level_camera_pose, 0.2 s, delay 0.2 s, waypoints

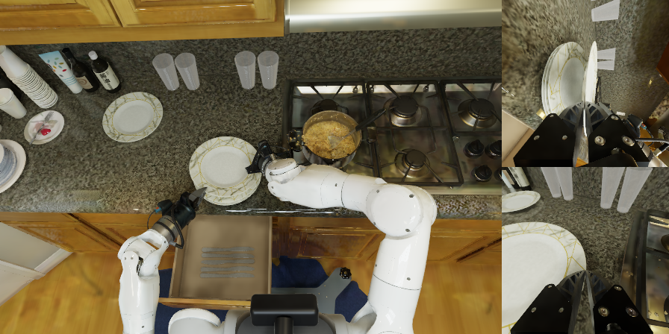R -50 1044 585, -27 70 66, 92 0 38, 0. L -236 1047 467, 48 34 81, 18 -94 29, 3. Camera 1144, -7 88 46, 100 8 0
R488761396473570566592500538000 L441762367548534581518406529003

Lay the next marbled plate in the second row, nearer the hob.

L439761373547534581518406529000
